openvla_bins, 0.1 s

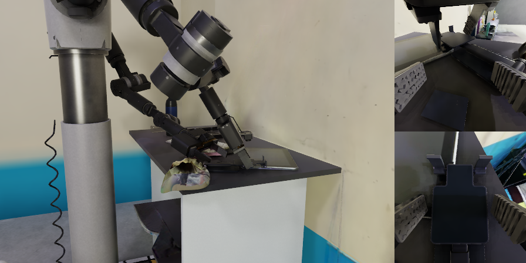R 152 87 984, 52 85 12, -5 18 -98, 80. L 61 82 1053, 71 45 -55, -67 20 -71, 80. Camera 301, 0 -98 -18

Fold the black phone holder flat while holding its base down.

127 113 125 128 128 129 254 128 120 127 128 128 128 255
